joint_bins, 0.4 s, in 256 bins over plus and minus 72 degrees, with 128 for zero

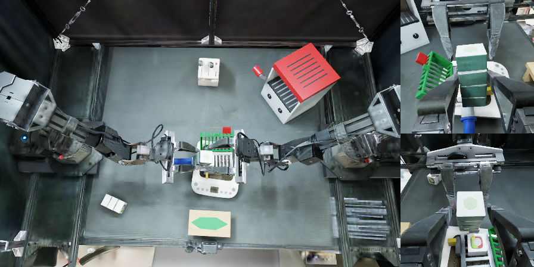R joints 13 6 46 21 -40 -13, -62 10 156, 1 97 -25, 100 -1 0, 49. L joints -17 3 56 -25 -45 14, -62 37 133, 0 -96 -28, -100 0 -1, 37. Camera -250 27 990, 30 1 -95, 2 -100 0

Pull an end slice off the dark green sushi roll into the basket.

128 128 128 128 129 128 0 128 128 128 128 129 129 0
